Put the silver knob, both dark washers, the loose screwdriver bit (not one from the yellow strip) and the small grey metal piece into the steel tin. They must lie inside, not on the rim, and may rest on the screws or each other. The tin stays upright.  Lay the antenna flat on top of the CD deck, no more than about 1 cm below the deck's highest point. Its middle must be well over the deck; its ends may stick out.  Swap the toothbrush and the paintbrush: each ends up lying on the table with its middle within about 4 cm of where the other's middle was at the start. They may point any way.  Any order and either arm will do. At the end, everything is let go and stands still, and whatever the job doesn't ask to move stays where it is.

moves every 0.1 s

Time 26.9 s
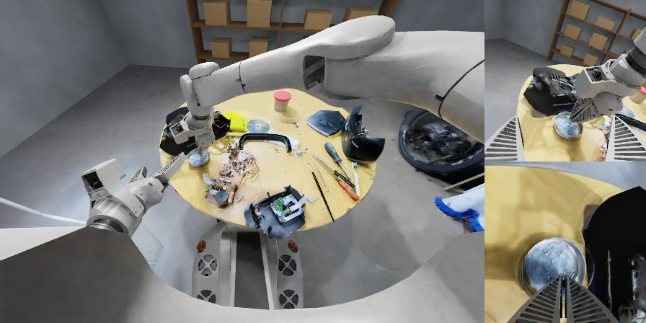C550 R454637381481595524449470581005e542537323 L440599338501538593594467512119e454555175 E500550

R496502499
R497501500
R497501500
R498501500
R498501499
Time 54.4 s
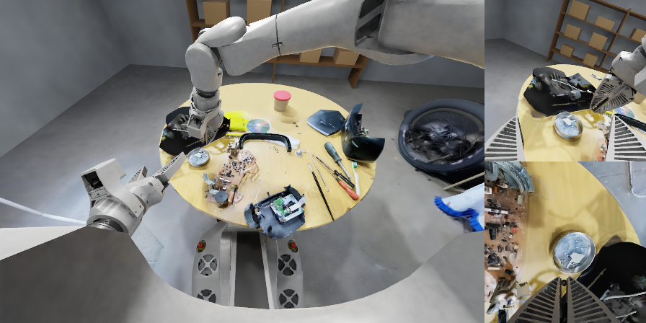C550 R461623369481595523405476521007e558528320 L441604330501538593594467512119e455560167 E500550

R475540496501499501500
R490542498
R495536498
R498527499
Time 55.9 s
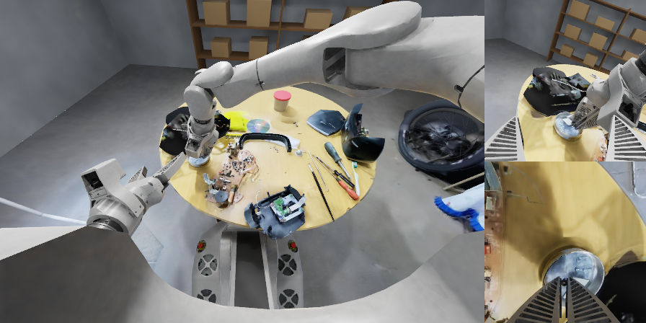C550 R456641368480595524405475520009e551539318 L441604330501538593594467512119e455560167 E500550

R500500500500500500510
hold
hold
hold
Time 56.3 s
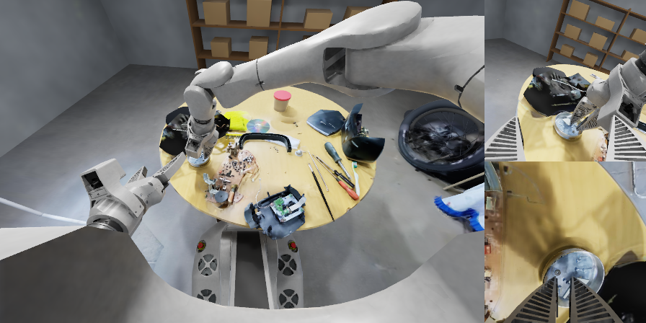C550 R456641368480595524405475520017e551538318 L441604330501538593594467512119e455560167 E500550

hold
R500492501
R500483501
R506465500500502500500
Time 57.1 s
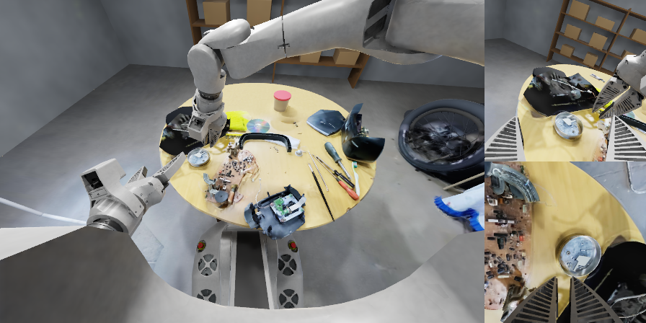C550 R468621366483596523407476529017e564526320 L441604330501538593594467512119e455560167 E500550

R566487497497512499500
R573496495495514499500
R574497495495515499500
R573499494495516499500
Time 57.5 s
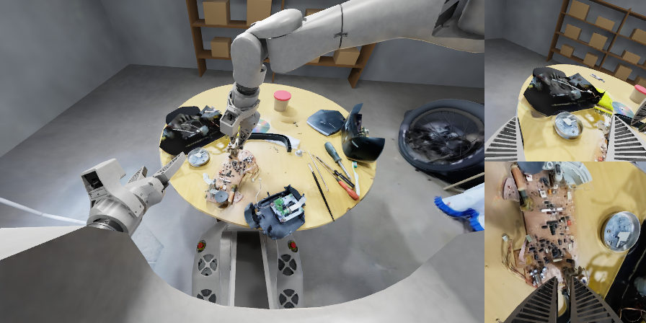C550 R496620364488597520414480547017e585522317 L441604330501538593594467512119e455560167 E500550

R572499493495516499500
R573501493494516499500
R572503493494517499500
R571506493494517499500
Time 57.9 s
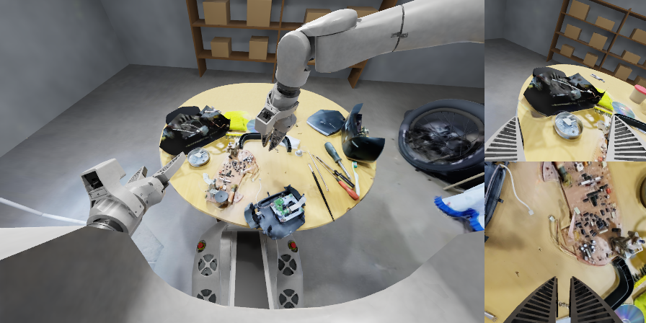C550 R525622361493599514427486567017e603521307 L441604330501538593594467512119e455560167 E500550

R570507493494517499500e536496471
R571508493494516499500e533497469
R568505496496515499500
R568506494496515499500
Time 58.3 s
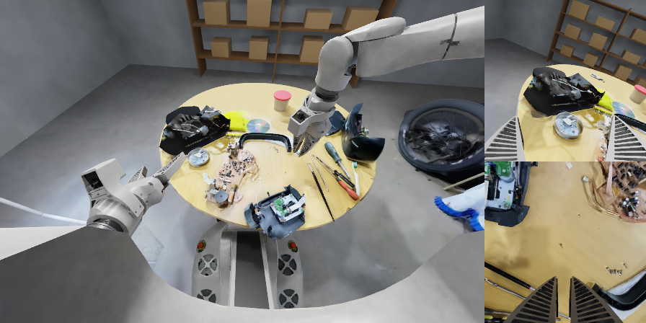C550 R553626357498600507443493582017e616522295 L441604330501538593594467512119e455560167 E500550

R569507494496514500500
R570507494496513500500
R570508495496512499500
R560506496497509499500
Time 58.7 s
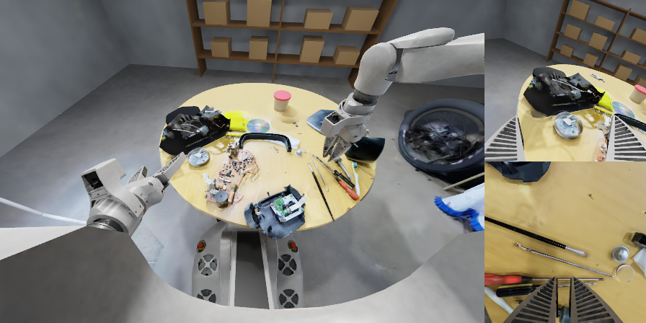C550 R580625362500600502458498591017e623520290 L440599338501538593594467512119e454555175 E500550

R551505496498507500500
R535503497499504500500
R524502497499503500500e503494493
R511500499e501492498
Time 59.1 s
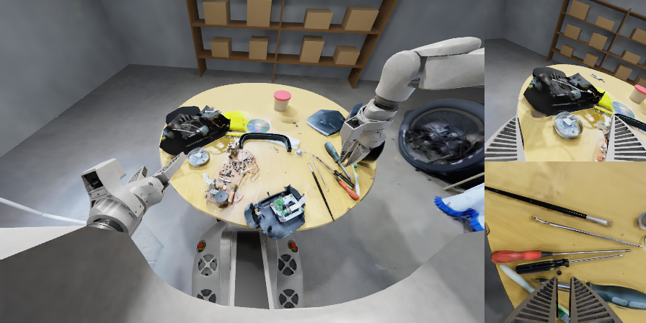C550 R595633352501600499463501593017e627526277 L441604330501538593594467512119e455560167 E500550

R501493508
R497495505
R497497503
R497497503
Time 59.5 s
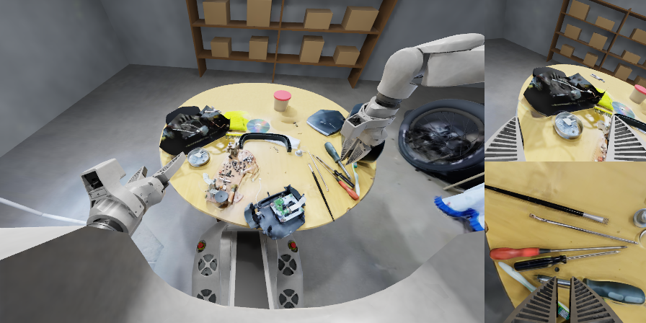C550 R595632353501600500463500593017e627525277 L441604330501538593594467512119e455560167 E500550

R498498502
R499499502
hold
hold
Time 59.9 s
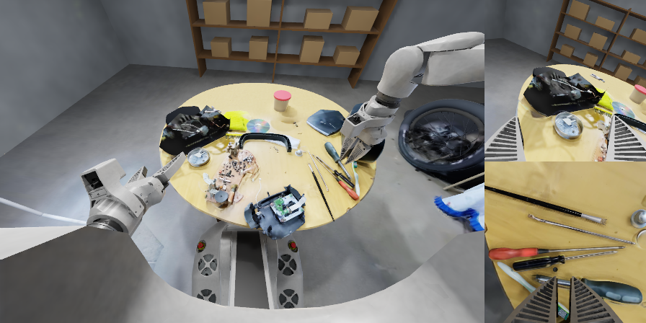C550 R594632353500600500463500593017e627525278 L441604330501538593594467512119e455560167 E500550

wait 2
R500515501
R500527501
R501524497
R502522494
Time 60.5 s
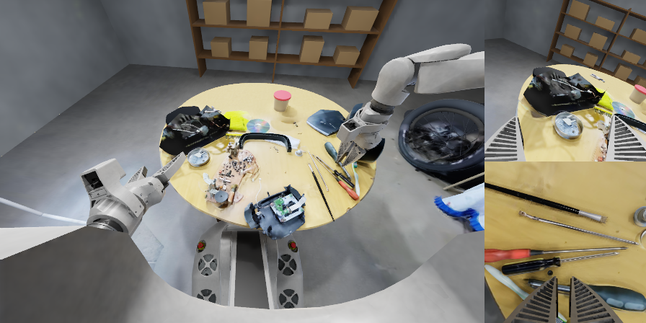C550 R594638355500600501463499593017e626526279 L441604330501538593594467512119e455560167 E500550

R501523496
R501521495e497498507
R503513490e500495501
R504502493
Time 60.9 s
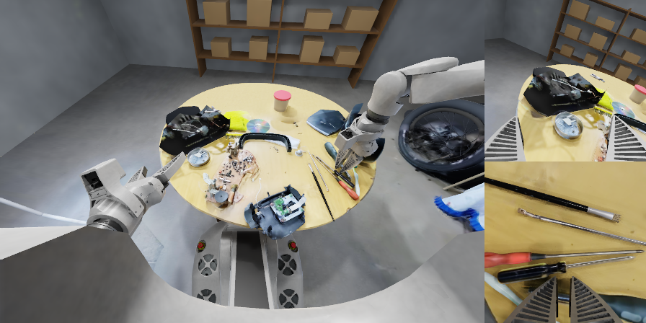C550 R595644353500600500463500593017e625526280 L441604330501538593594467512119e455560167 E500550

R503500493
R505502493
R505502493
R505502494
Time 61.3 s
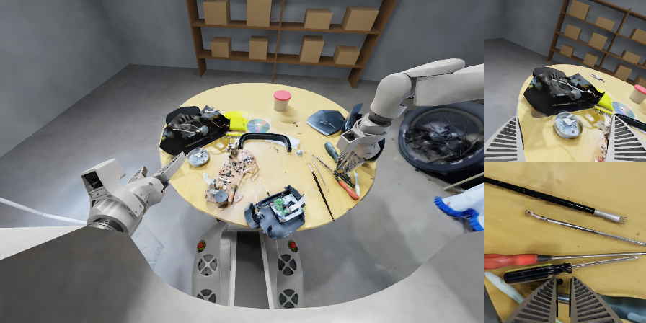C550 R595644351499600500463500593017e627526278 L441604330501538593594467512119e455560167 E500550

R504504496e500492501
R504506497e499491504
R502501504
R500500500500500500500
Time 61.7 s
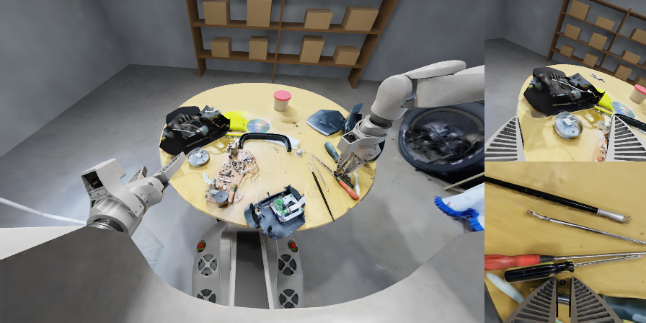C550 R595645350499600500464500593017e627525277 L441604330501538593594467512119e455560167 E500550

R500500500 B500500500
hold
R501501498
R501501498
R503502498
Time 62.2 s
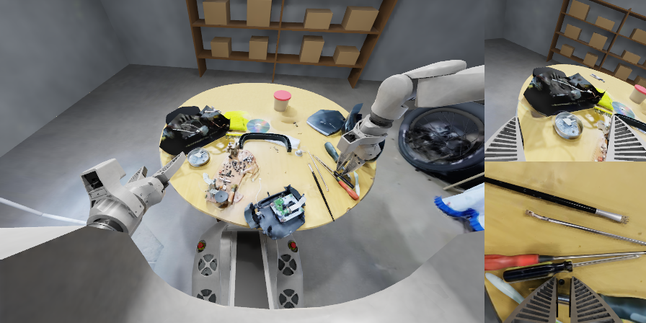C550 R595645350499600500464499593017e627525277 L441604330501538593594467512119e455560167 E500550

R504504497499499499500
R505504497
R504505497
R503506496e498494505
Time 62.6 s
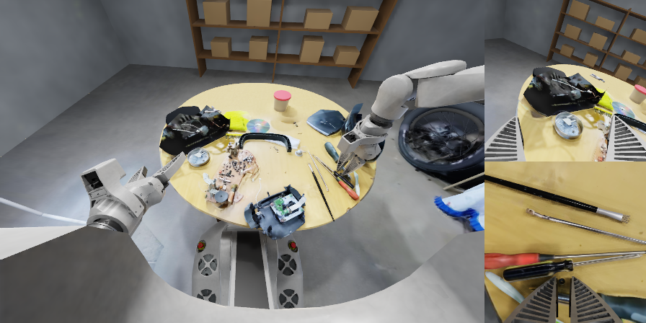C550 R596645350499600500463499593017e627525278 L441604330501538593594467512119e455560167 E500550

R503506497e498494505
R500500500
R500500500
hold
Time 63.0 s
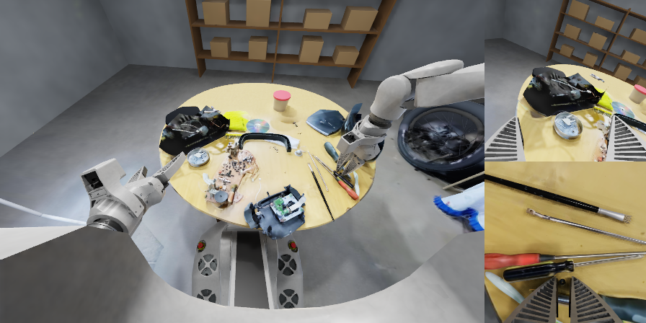C550 R595646350499600500463500593016e626523279 L441604330501537593594467512119e455560167 E500550

R502502498
R502502498
R502502498
R503501499
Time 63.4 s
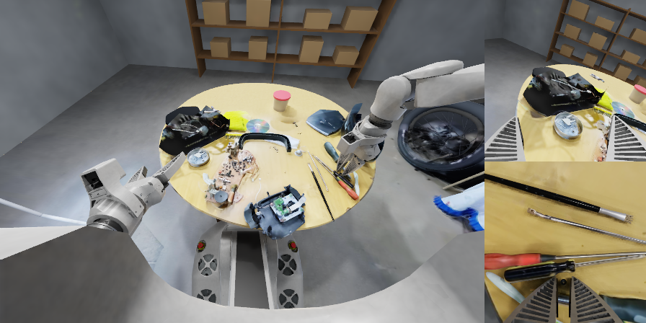C550 R596646350499600500463500593016e626523279 L441604330501537593594467512119e455560167 E500550

R502502499
R501503499
R501503500
R501503499
R501503499500500500495
R501503499500500500495
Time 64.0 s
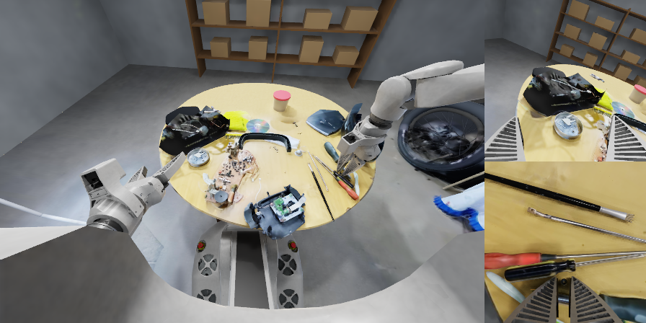C550 R596646350499600500463500593014e626523279 L441604330501537593594467512119e455560167 E500550

R501502499
R502500500e499497504
hold
hold
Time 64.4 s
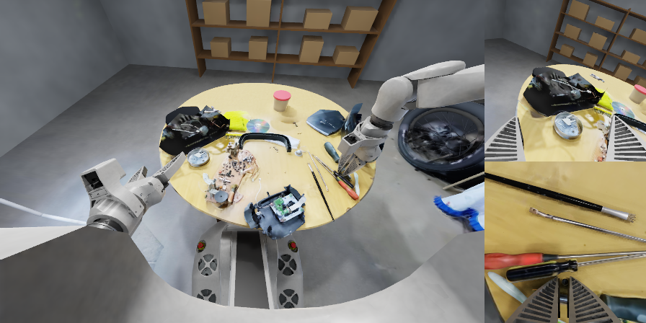C550 R596646349499600500463500593011e626523278 L441604330501537593594467512119e455560167 E500550

R500500501500500500495
R500501500500500500495
R500501500500500500495
R500501500500500500495
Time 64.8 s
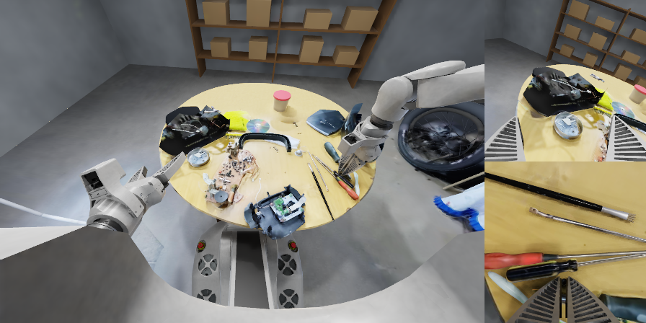C550 R596646349499600500463500593007e626522278 L441604330501537593594467512119e455560167 E500550

R500500501500500500495
R500500501500500500509
hold
hold
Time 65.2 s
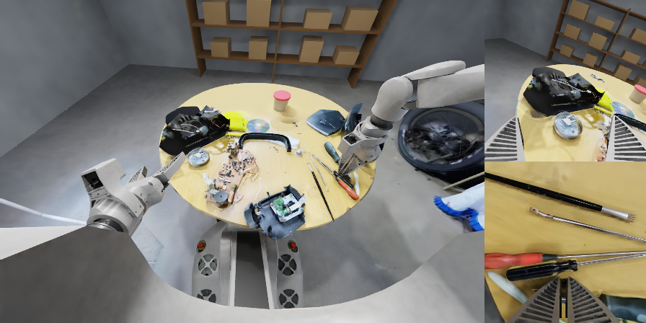C550 R596646349499600500463500593007e626522278 L441604330501537593594467512119e455560167 E500550

hold
R500492500
R500484500
R497472500
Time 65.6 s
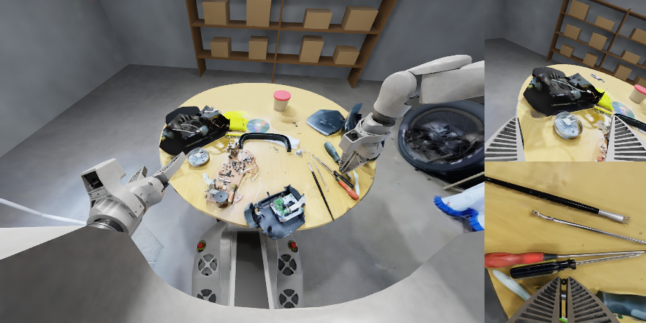C550 R595641349499600500463500593007e627521278 L441604330501538593594467512119e455560167 E500550

R494463502
R475470506501499500500
R456480509502499501500
R441486509502498501500e486484528
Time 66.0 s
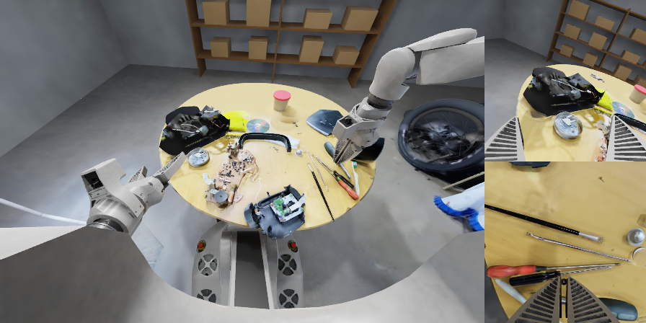C550 R583631352498600502462498593007e625517281 L441604330501538593594467512119e455560167 E500550

R433489509502497502500e481486534
R431490509503496502500
R432492507503497502500
R432493506502497502500
